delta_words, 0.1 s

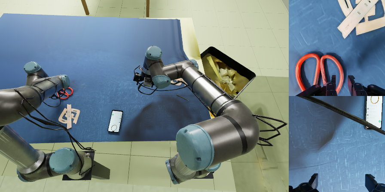R 1 872 565, -14 99 7, -98 -15 11, 88. L -619 1021 576, 0 100 0, -59 0 -81, 26. Camera 1059, 0 87 49, 100 0 0

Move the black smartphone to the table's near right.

R left 89 down 62 near 52 tipnear 3 cw 1 tipright 3 L right 0 close 1
